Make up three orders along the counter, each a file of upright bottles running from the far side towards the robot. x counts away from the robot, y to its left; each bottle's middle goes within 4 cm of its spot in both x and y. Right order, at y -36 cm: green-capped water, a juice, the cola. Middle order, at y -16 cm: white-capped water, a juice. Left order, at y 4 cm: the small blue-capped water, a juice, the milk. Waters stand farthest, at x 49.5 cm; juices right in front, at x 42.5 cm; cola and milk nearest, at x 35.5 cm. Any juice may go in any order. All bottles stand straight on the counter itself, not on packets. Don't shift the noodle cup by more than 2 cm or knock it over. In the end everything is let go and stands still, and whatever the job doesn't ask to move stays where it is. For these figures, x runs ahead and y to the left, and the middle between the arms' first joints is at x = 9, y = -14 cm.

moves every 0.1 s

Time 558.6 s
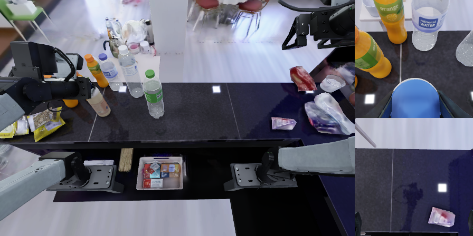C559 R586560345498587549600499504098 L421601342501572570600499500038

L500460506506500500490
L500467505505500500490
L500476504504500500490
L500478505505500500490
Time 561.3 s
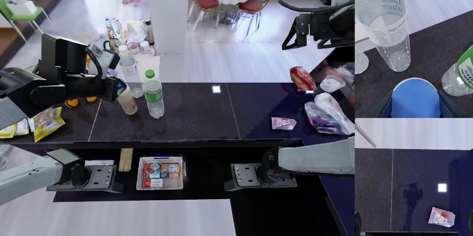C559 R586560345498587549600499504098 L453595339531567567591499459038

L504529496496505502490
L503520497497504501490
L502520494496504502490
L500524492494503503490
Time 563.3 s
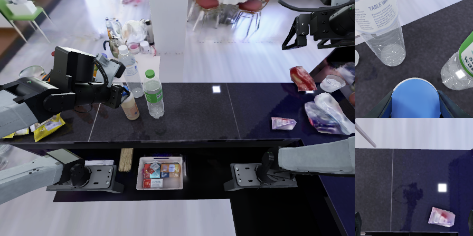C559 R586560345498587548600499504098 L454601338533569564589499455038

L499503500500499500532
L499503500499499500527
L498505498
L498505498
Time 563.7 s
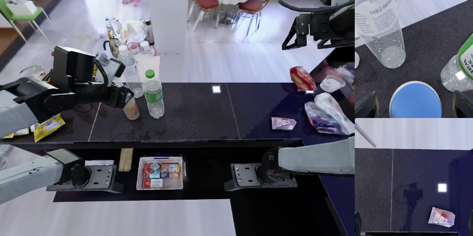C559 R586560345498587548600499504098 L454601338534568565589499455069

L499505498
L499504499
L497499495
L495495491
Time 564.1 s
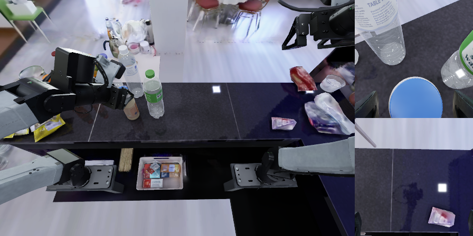C559 R586560345498587548600499504098 L453602337533570564589499455069

L492483485
L490472481503500499500
L492462494506499497500
L496452509510498495500
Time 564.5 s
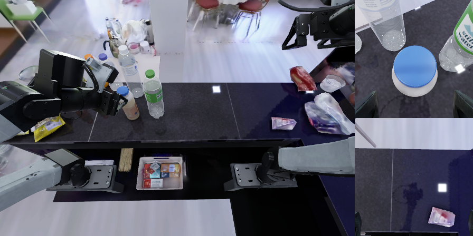C559 R586560345498587548600499504098 L450598331532570563590499455069

L498445527513496494491
L498443536514495494491
L498438543515494493500
L498436544516495494500
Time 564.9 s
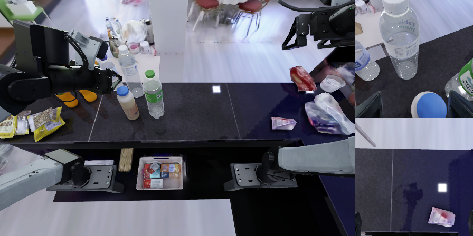C559 R586560345498587548600499504098 L449583342531559574593499462061

L502447543515496494500
L506460542514497495500
L507477532509498497500
L505485524506498498500
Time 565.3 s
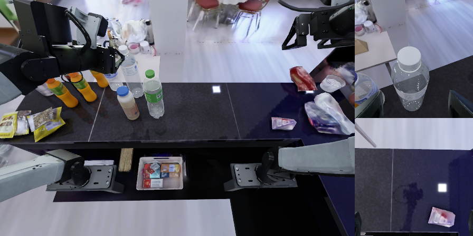C559 R586560345498587548600499504098 L451576354531551581594499465061

L502484515506498498500
L500482509505499498500
L499483506504499499500
L499484505504499499500
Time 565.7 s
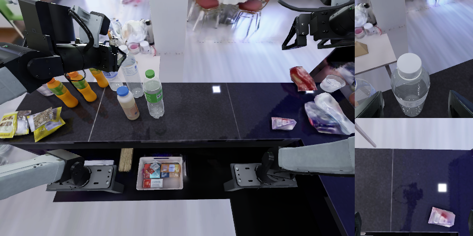C559 R586560345498587548600499504098 L451576356531549581594499465061

L499484505504499499500
L499484505504499499500
L499486505503499499500
L499490504
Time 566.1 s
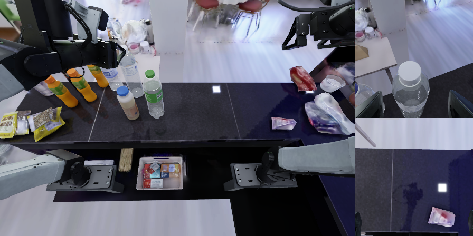C559 R586560345498587548600499504098 L452573357531547582594499465061

L498496502
hold
hold
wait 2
L500502503
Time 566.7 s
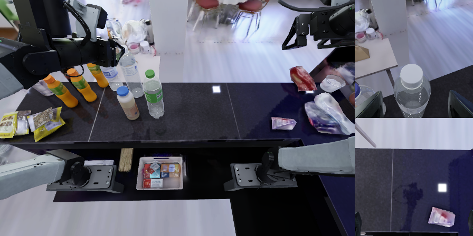C559 R586560345498587548600499504098 L451572357531546583594499465061

L501505506
L503512514498500501500
L505520519497500501500
L506525523496500502500
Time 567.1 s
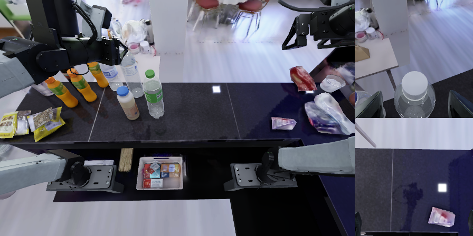C559 R586560345498587548600499504098 L452575363530547583594499466061

L507525522497501501500
L506520516497501501500
L505515510
L503509504
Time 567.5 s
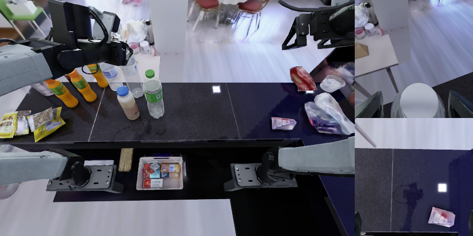C559 R586560345498587548600499504098 L453581368529550582594499467061

L503504501
L502503499
L502503499
L502503499499501500460
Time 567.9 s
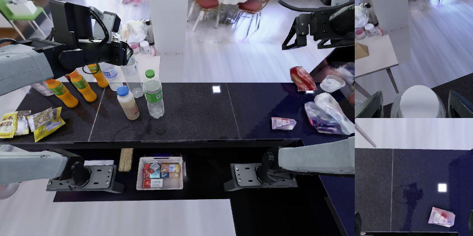C559 R586560345498587548600499504098 L454581369529549582594499467050

L502503499499501500460
L502503499499501500461
L501503499499501501471
L501503499499501501472
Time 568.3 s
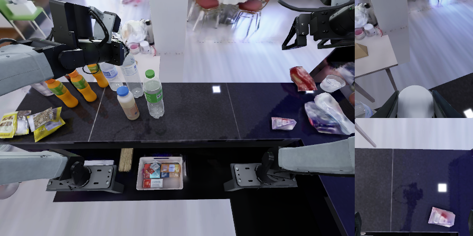C559 R586560345498587548600499504098 L454581369530549582594499466029

L501503499499501501472
L501492501501500500490
L501481503502500500490
L501469503503500499490
L502456503505500499490
L501461501505501499490
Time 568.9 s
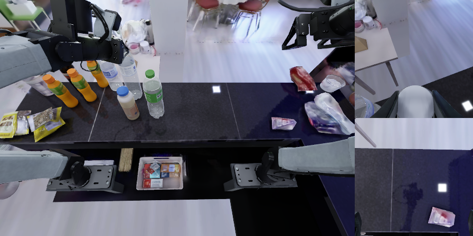C559 R586560345498587548600499504098 L454581368529555578594499466029

L501465501506501498490
L502465503508501498490
L502465504509500497490
L502465505510500497490
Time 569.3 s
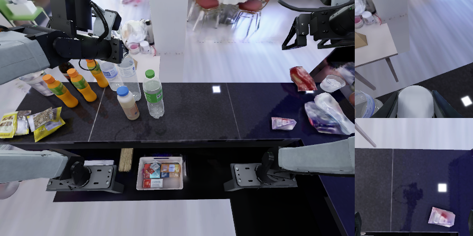C559 R586560345498587548600499504098 L453581367528558576594499467029

L502465505510500497490
L502465505510500497490
L502465505510500497490
L502467504509500497490
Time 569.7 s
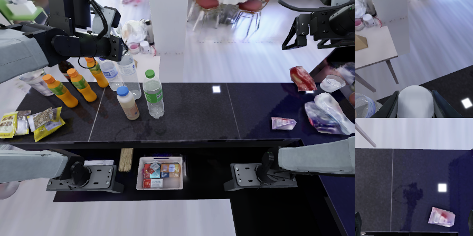C559 R586560345498587548600499504098 L454578368528556578594499466029

L502473502508501498490
L501481500505500498490
L500488498503500499490
L499492498
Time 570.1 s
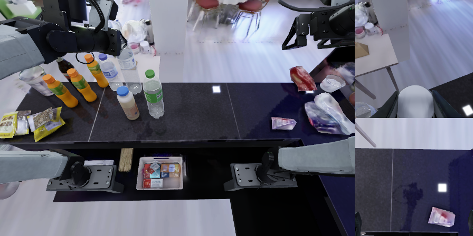C559 R586560345498587548600499504098 L454574369529552580594499466029

L499495498
L500498499
hold
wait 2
L505497501500501500490
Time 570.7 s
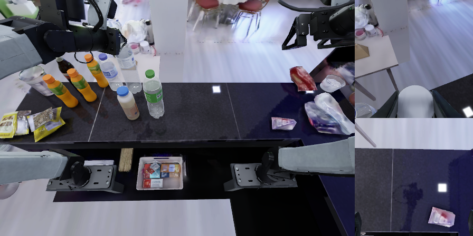C559 R586560345498587548600499504098 L454573369529551581594499466029

L511493502500503500490
L531490505500507500490
L550491508500510500490
L569501512498513501490
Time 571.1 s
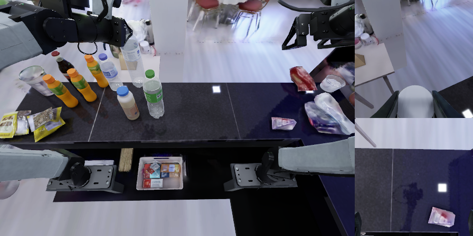C559 R586560345498587548600499504098 L460566370533548581593500462029

L578512513496514501490
L581518514496514502490
L580518514496514501490
L570519513497512501490
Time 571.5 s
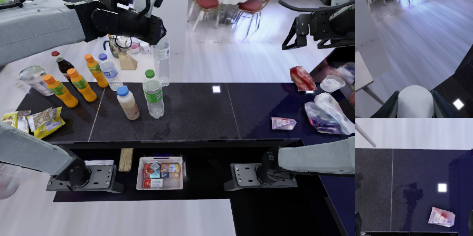C559 R586560345498587548600499504098 L490567374548550572583500444029

L561520512498510500490
L540536506497507501490
L525552501495505503490
L513547499495503503490
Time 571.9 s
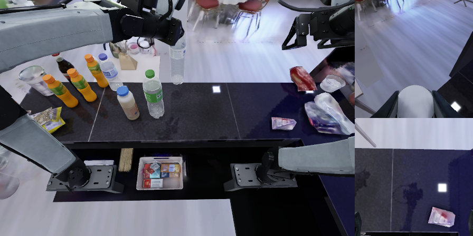C559 R586560345498587548600499504098 L502569378554547570579500439029

L508542498495502503490
L506539496495502503490
L505535495495502503490
L505535494494502504490
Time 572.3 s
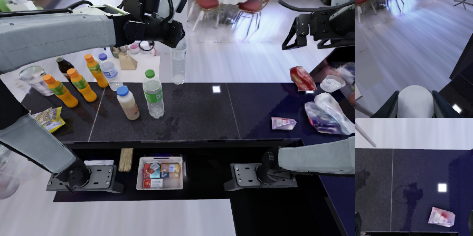C559 R586560345498587548600499504098 L502571379555545571579500439029

L504535494493502504490
L504535494493502504490
L504535494493502504490
L505532494494502504490
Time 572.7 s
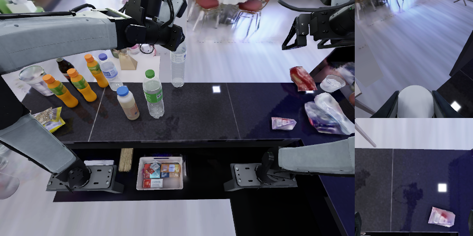C559 R586560345498587548600499504098 L503576378554548569579500438029

L504523496496501503490
L503510498
L500498500
L499496500
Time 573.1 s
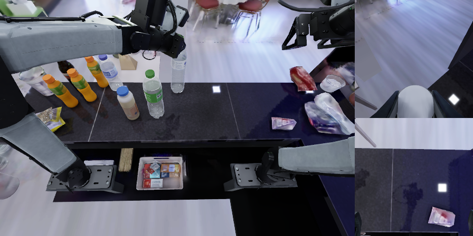C559 R586560345498587548600499504098 L504581377553552567578500437029

L499496500
L499500500
L499503500
L499505500
L498506500
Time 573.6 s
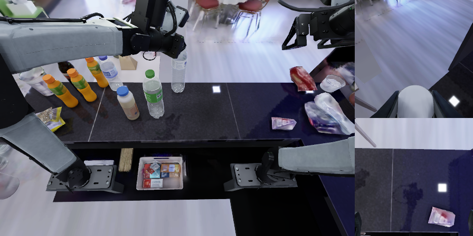C559 R586560345498587548600499504098 L504581377554550567578500437029

L498505499499500500532
L498505499499500500532
L497507498498500501525
L496514496496500503500
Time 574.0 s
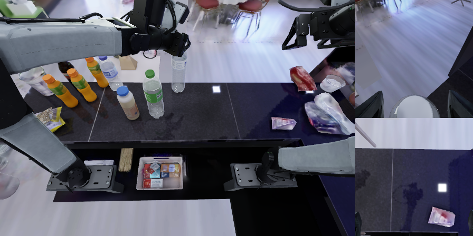C559 R586560345498587548600499504098 L505578378556546569578500437060

L496516497495500503500
L496515497496500503500
L493507494497500503500
L490499490497499502500
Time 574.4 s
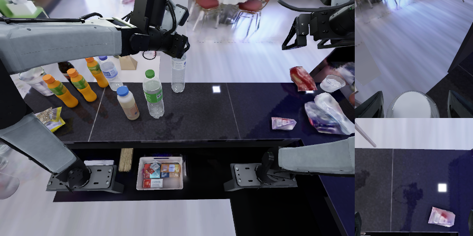C559 R586560345498587548600499504098 L504580377555550567578500437060

L481488484
L474478482500497500500
L456483483500491500500
L442494487500486500500
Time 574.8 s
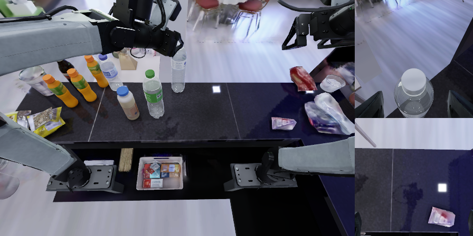C559 R586560345498587548600499504098 L496572369554549569579499438060

L424509490498480501500
L415517492498476502500
L412520490498474502500
L412520488499473501500
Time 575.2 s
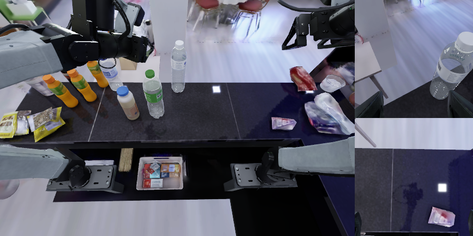C559 R586560345498587548600499504098 L473574364541549577589499454060

L413523487500473501500
L413526486500473501500
L414527486500473501500
L414525486500474501500
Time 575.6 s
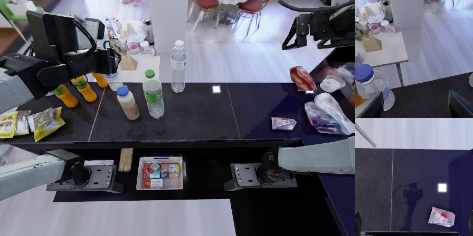C559 R586560345498587548600499504098 L442581357516547587599499483060

L415524485500475501500
L417525484500476501500
L428525484499480501500
L437525485498483502500
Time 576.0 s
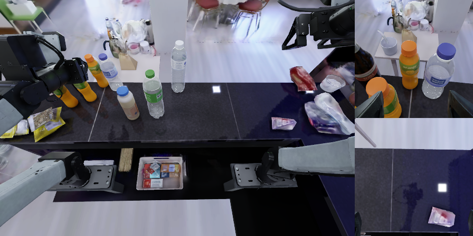C559 R586560345498587548600499504098 L416585352491545589599498511060

L456521490498490502500
L471518493498494502500
L487514497497499501500
L495511499497500501500
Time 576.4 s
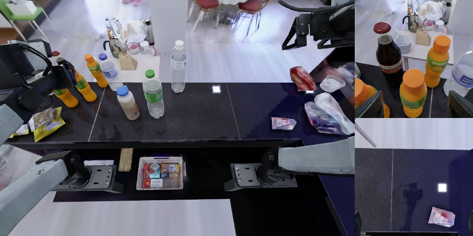C559 R586560345498587548600499504098 L404589349482544588598498522060

L498509500
L497509500497500501500
L497509500497500501500
L497509500497500501500
L498509500
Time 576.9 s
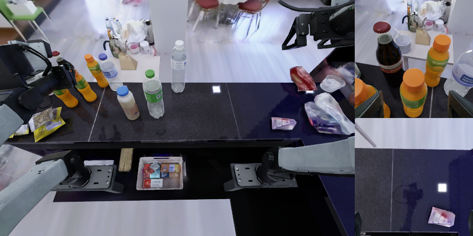C559 R586560345498587548600499504098 L404589349482545588598498521060

L498506500
L498503500
L499502500
hold
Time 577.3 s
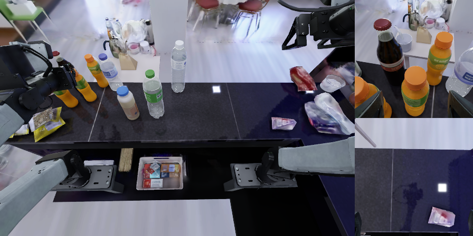C559 R586560345498587548600499504098 L403590348481546587598499521060

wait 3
L500503503
L499506506499500500500
L498515513497500499500
L497521519496500499500
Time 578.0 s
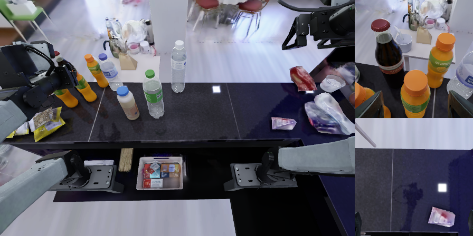C559 R586560345498587548600499504098 L403591351481545587598499521060

L496525522495500499500
L496527522495500499500
L498519517
L499513511
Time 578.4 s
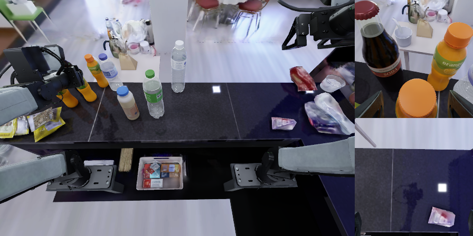C559 R586560345498587548600499504098 L401601359482551584598499521060

L500506505
L500502502
hold
hold
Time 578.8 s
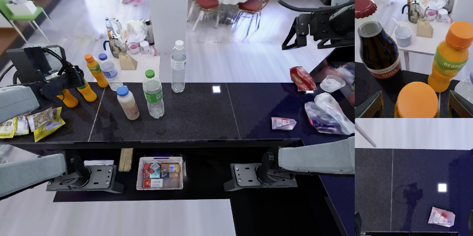C559 R586560345498587548600499504098 L401602360482551584598499521060

L500500500499500500460
L500500500499500500460
L501500501500500500461
L500500501500500500470
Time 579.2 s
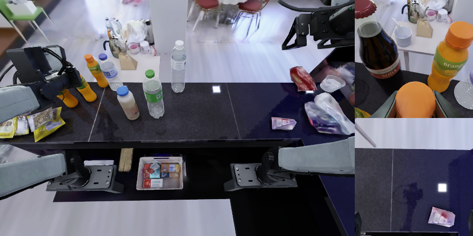C559 R586560345498587548600499504098 L401602360482551584598499521031

L499500500499499500470
L499500500499499500470
L499489503501500500490
L498479506503500500490
L499466507504500501490
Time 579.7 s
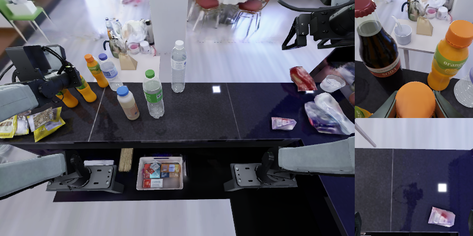C559 R586560345498587548600499504098 L401602360482553583598499521031

L499454508506500501490
L499458505506500501490
L499463503507500501490
L499466504508500502490
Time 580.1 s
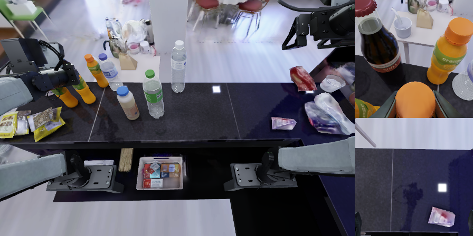C559 R586560345498587548600499504098 L401600358483558580598499521031

L499468506509500502490
L498466508510500502490
L498466508510500502490
L499466508510500502490
L499466508510500502490
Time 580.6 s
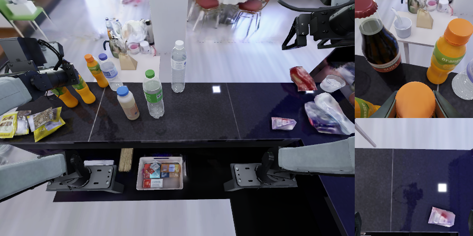C559 R586560345498587548600499504098 L401598358483557580598499521031

L498470507509500502490
L499482505506500501490
L500493502
hold
